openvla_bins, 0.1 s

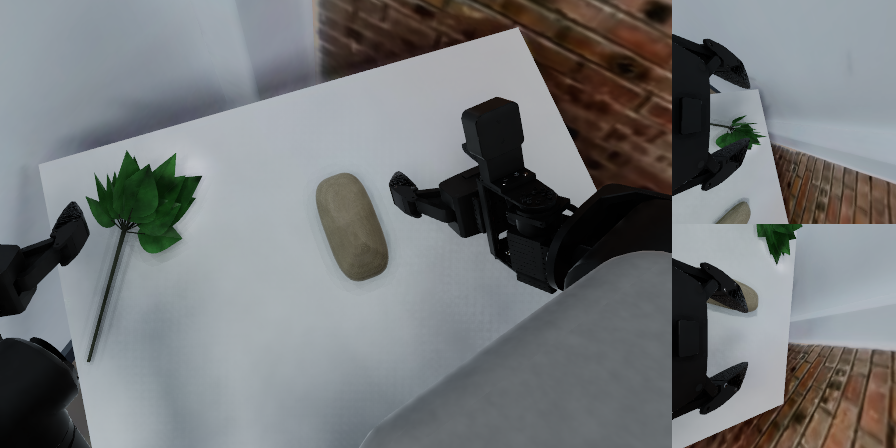R 123 -87 769, -29 -42 86, 91 -39 12, 92. L -356 -25 684, -4 -60 80, 100 -4 2, 92. Camera 840, 0 -29 -96

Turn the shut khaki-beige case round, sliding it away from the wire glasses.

120 135 130 127 129 130 255 128 128 128 128 128 128 255
